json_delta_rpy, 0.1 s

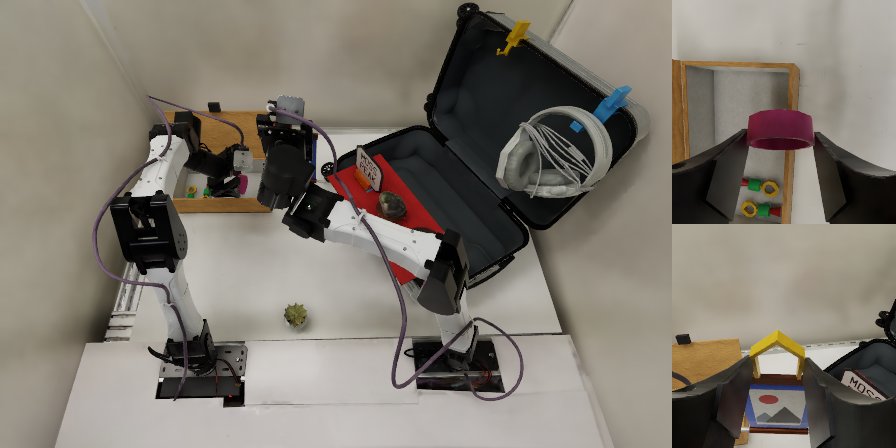R 367 72 429, 99 -12 11, -12 -99 -5, 43. L 433 246 150, 17 -65 -74, -98 -6 -17, 56. Camera -180 5 950, 52 -2 -86, -2 -100 2

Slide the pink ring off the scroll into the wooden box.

{"right": {"position": {"x": 4.0, "y": -10.1, "z": 6.8}, "rotation": {"roll": -0.3, "pitch": 0.0, "yaw": -2.0}, "grip": 0.00}, "left": {"position": {"x": 11.0, "y": -3.1, "z": -3.1}, "rotation": {"roll": 2.4, "pitch": -0.7, "yaw": 0.7}, "grip": 0.18}}
